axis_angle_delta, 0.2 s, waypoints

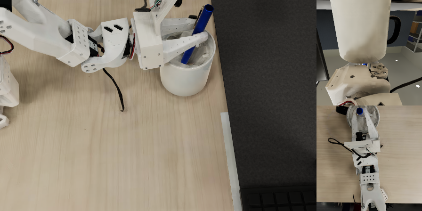R 318 52 114, 99 14 4, -14 99 -1, 12. Camera 247 -282 528, 2 46 -89, 100 -6 0

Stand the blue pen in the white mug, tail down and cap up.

position: 0.1 -0.3 -0.2; rotation: 0.15 -0.99 0.03 0.8; gripper: 0.0
